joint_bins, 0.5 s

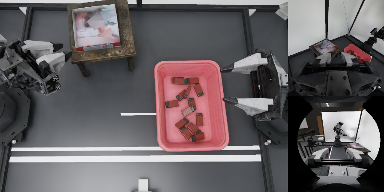R joints -1 -53 69 0 -18 -2, -1 -180 315, 0 100 8, 100 0 3, 57. L joints -16 -40 53 -106 -58 76, 99 188 283, 66 -67 -35, -65 -74 17, 28. Camera -172 0 795, 29 -1 -96, 0 -100 1

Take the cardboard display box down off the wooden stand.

128 128 128 128 128 128 255 163 167 90 88 98 136 124
